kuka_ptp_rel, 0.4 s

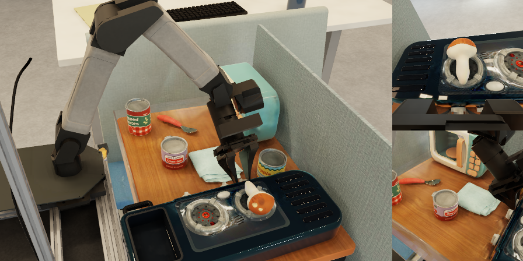R joints -5 116 67 -27 49 82, 375 -133 30, 9 -77 -63, -99 -1 -12, 25. Camera 52 -715 692, 26 74 -62, 95 -33 1

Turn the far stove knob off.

PTP_REL {A1 -0.72, A2 5.38, A3 10.67, A4 -12.78, A5 -1.96, A6 -0.82}
GRIP(22.4)
